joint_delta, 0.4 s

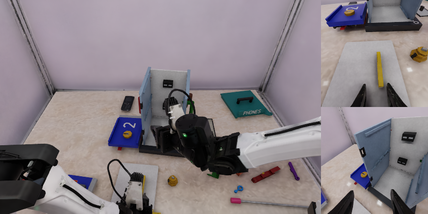R joints 67 97 57 20 35 19, 279 2 201, 83 48 -29, 47 -88 -12, 59. L joints -91 113 52 -20 -61 -79, 141 79 29, 87 -9 -49, -11 -99 -2, 32. Camera -174 19 664, 76 -2 -65, -2 -100 0

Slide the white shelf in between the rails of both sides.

R500500500500500500501 L507507494544509521501
